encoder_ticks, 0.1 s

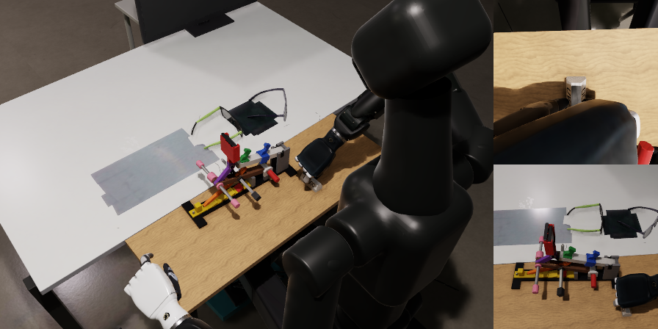R joints -80 -49 112 -17 -34 -3 0, 340 -118 21, -6 -3 -100, -5 100 -2, 18, tips -31 88 169, -32 131 176, -33 99 117, -52 101 114, -69 103 109. L joints 14 17 55 -35 17 -7 -41, 277 397 162, 78 -40 -49, 63 45 64, 29, tips -7 86 173, -7 137 185, 6 98 122, 25 101 123, 44 103 122. Camera -267 552 1054, 55 -39 -74, -58 -81 0
1140,1487,3320,1849,1658,2012,2050,18,-31,88,169,-32,131,176,-33,99,117,-52,101,114,-69,103,109,2207,2238,2677,1649,2237,1970,1585,29,-7,86,173,-7,137,185,6,98,122,25,101,123,44,103,122

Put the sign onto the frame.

1032,1480,3296,1847,1807,1922,2102,0,-31,88,169,-32,131,176,-33,99,117,-52,101,114,-69,103,109,2207,2238,2677,1649,2237,1970,1585,33,-7,87,173,-7,136,185,6,98,122,25,101,123,44,103,122
